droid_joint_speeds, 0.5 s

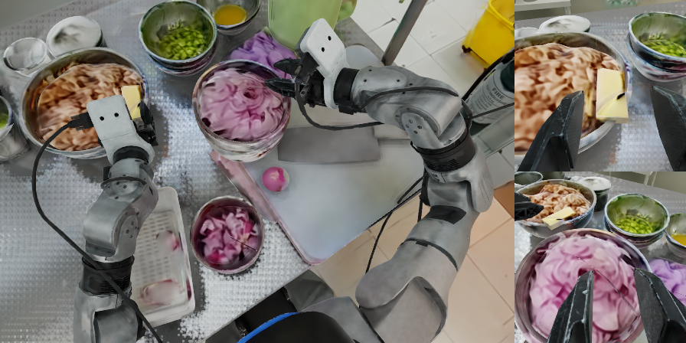R joints -32 -75 -19 -11 77 62 14, 351 -218 207, 84 41 -35, 44 -90 3, 27. L joints -74 25 -33 14 -65 42 33, 470 -3 144, 91 -30 -28, -31 -95 1, 45. Camera 103 -11 618, 30 -21 -93, -57 -82 0

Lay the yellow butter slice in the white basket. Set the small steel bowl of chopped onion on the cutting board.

[0.33, 0.02, -0.25, -0.33, -0.01, -0.01, 0.31, 0.66, 0.02, 0.00, -0.01, 0.02, 0.02, -0.03, -0.02, 0.45]
